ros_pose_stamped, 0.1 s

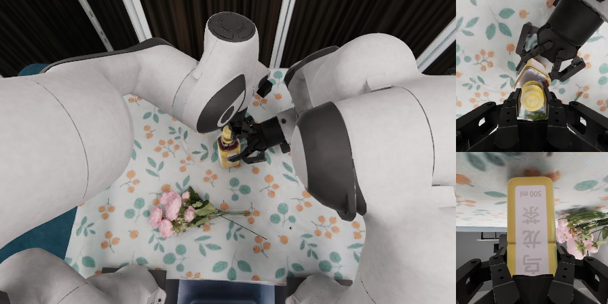R 395 6 94, -27 90 -35, -96 -29 0, 52. L 396 9 215, -2 1 -100, -65 -76 1, 28. Camera 89 -7 859, 36 2 -93, 5 -100 -1
right_pose: {position: {x: 0.3948, y: 0.0055, z: 0.0944}, orientation: {x: -0.660, y: 0.491, z: 0.456, w: 0.340}}
right_gripper: {position: 0.0521}
left_pose: {position: {x: 0.3957, y: 0.0086, z: 0.2145}, orientation: {x: -0.938, y: 0.347, z: 0.013, w: 0.001}}
left_gripper: {position: 0.0283}

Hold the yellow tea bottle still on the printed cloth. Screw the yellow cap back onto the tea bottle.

right_pose: {position: {x: 0.3949, y: 0.0053, z: 0.0944}, orientation: {x: -0.660, y: 0.490, z: 0.456, w: 0.340}}
right_gripper: {position: 0.0120}
left_pose: {position: {x: 0.3945, y: 0.0099, z: 0.2021}, orientation: {x: -0.937, y: 0.349, z: 0.002, w: 0.000}}
left_gripper: {position: 0.0001}
